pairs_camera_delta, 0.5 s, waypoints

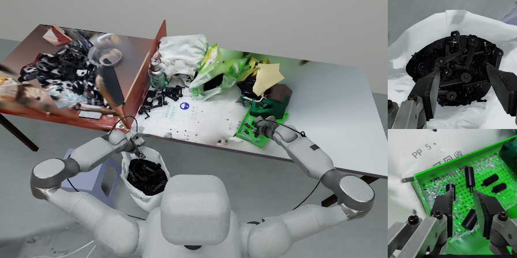R 336 -8 1306, -21 -11 97, 83 -54 12, 24. L -312 154 1374, 18 36 91, 73 58 -37, 49. Camera 1173, 2 -56 -83

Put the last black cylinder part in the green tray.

done
